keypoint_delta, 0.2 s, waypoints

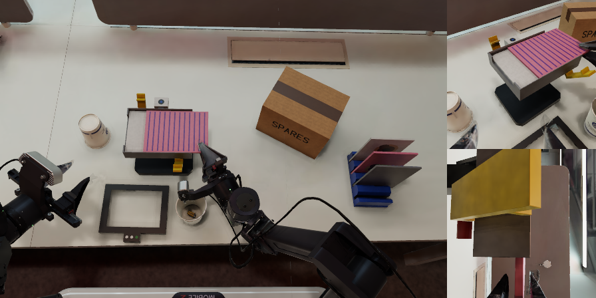R -4 795 356, -49 1 87, -1 -100 1, 17. L -246 707 264, 53 38 76, 82 0 -57, 49. Camera 957, 5 91 41, 100 -6 0

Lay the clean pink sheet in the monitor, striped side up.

R521499509502504501502495501 L500500500504500497496500503
